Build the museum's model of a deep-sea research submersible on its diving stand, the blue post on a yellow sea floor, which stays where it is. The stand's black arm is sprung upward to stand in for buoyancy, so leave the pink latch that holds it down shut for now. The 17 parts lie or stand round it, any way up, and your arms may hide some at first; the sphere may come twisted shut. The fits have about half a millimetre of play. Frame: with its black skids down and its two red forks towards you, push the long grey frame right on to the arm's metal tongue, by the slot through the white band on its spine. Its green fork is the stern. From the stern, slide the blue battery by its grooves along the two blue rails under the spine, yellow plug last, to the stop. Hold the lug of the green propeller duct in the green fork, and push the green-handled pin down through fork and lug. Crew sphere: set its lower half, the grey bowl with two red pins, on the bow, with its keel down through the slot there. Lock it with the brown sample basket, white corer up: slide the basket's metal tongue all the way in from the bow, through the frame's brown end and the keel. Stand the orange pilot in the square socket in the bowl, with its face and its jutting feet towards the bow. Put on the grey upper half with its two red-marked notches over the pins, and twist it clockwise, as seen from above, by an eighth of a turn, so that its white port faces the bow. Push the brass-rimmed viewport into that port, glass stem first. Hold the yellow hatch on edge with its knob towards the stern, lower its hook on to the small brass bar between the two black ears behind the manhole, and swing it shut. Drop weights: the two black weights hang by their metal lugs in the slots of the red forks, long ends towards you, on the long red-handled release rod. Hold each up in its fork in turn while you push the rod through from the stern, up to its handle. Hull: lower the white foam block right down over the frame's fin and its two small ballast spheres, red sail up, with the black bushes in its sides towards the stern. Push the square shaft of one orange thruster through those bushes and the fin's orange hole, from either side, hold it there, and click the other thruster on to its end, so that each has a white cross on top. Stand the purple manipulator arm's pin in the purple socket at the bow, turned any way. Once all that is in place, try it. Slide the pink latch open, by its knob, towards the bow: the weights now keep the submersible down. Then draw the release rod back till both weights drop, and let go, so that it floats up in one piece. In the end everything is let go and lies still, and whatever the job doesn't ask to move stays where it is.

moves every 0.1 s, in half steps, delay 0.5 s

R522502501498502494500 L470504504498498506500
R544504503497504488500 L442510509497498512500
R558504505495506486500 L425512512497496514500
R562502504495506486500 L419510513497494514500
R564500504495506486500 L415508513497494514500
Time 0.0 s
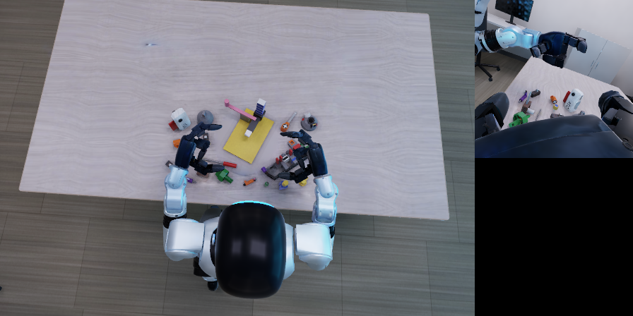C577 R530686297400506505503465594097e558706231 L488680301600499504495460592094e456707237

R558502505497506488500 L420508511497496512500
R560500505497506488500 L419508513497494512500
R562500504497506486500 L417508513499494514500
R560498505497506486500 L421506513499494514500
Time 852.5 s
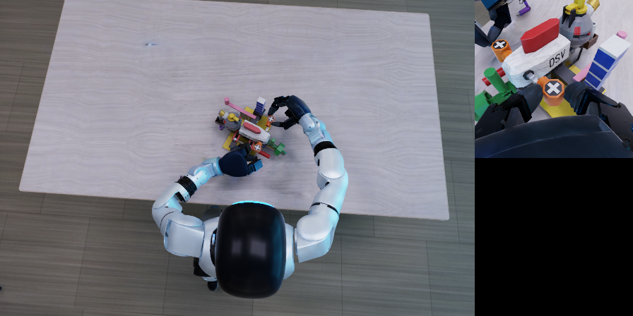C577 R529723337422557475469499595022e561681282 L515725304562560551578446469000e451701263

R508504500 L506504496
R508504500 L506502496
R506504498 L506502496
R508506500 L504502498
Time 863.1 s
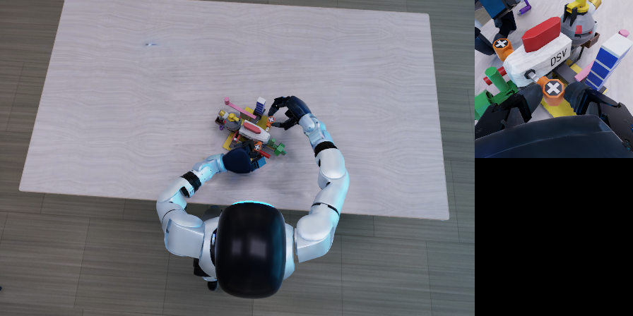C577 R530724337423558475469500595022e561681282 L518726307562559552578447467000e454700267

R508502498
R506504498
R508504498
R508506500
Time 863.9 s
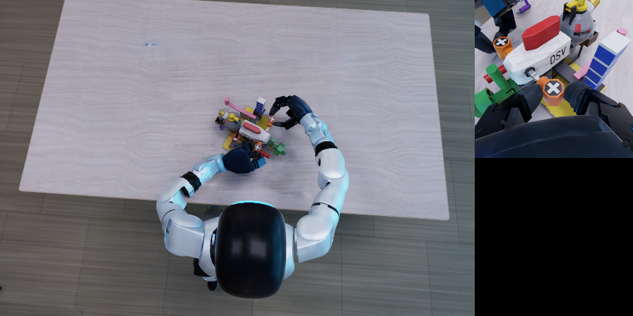C577 R530723337423558475469499595022e561681282 L518726307562559552578447467000e454700267

R512506501
R510504501
R510504501
R508504500
R508504502
R510504501
R508504502
R508504500
R508504500
R508504500
R510504501
R510504501
R508504500
R506504500
R508504502
R510504501
R508504500
R508504500
R510504501
R510504499
R510504497
R508504498
R510506497
R508506498
R510506497
R510506495
R510506495
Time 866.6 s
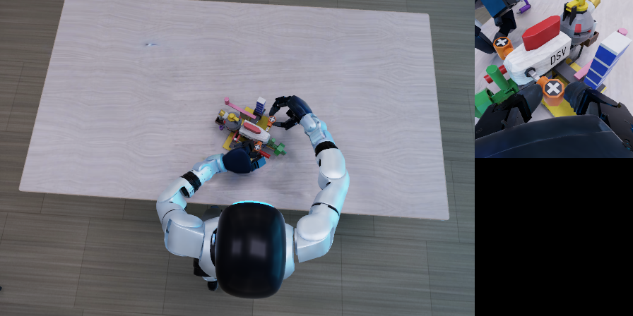C577 R530723337423558476469499595022e562681282 L518726307562559552578447467000e454700267

R510506497
R508508498
R508508496
R508506496
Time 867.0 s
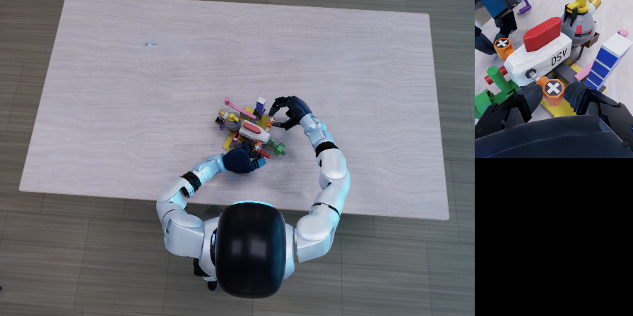C577 R530723337422558476469499595022e562681282 L518726307562559552578447467000e454700267

R508506494
R506506492
R506506494
R506506494
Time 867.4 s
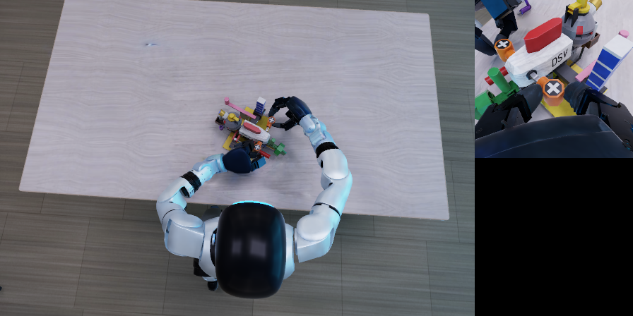C577 R530723336423558476469499595022e563680281 L518726307562559552578447467000e454700267

R504506496
R506506496
R508506498
R508506498
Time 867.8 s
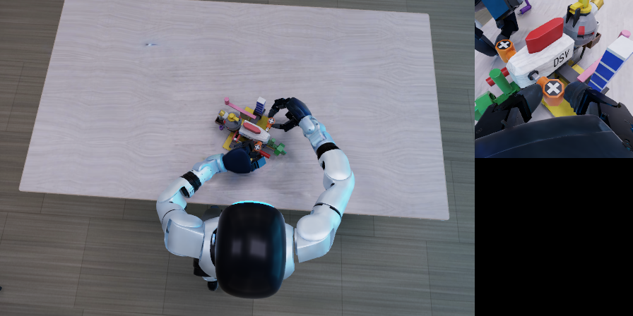C577 R530723335423559476470499595022e564680281 L518726307562559552578447467000e454700267

R510504497
R510504499
R510506499
R508506502
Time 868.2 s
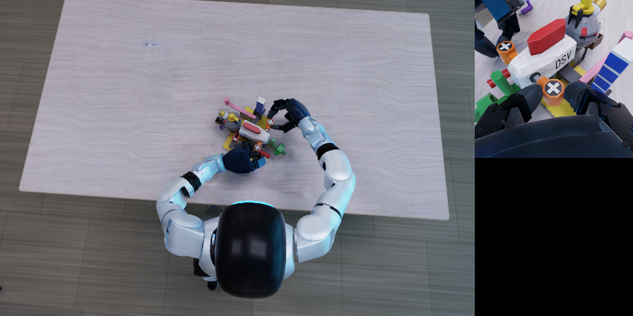C577 R529723335423559476469499595022e565680281 L518726307562559552578447467000e454700267

R508504500
R506504500
R506504500
R510504501
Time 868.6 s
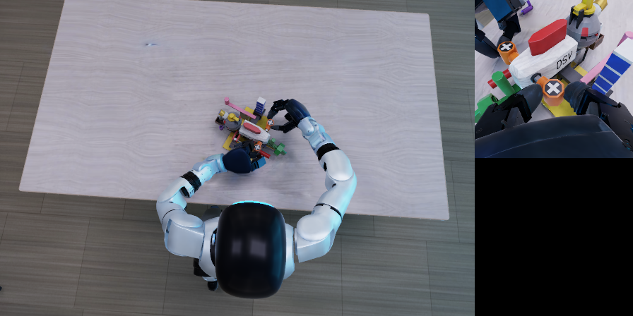C577 R529723334423559476469499595022e565679281 L518726307562559552578447467000e454700267

R508504500
R508504500
R508504500
R510504501
R510506501
R510506501
R506504500
R506504500
R506504498
R506504500
R506504500
R510504501
R508504500
